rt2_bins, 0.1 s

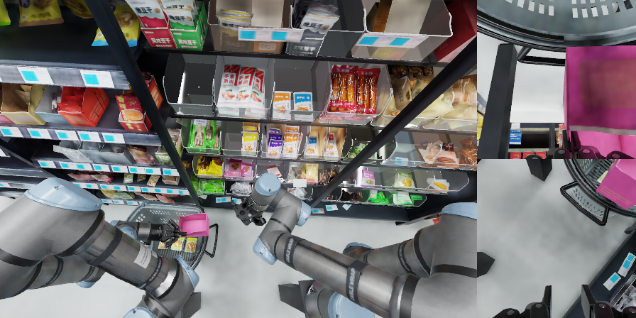R 334 -52 742, -9 14 -99, 85 53 0, 32. L 315 270 592, -1 -82 -57, 100 -1 -1, 5. Camera 114 27 1622, 51 -5 -86, -7 -100 1

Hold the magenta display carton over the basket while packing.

0 127 142 114 128 128 157 162 125 114 124 128 128 126 255
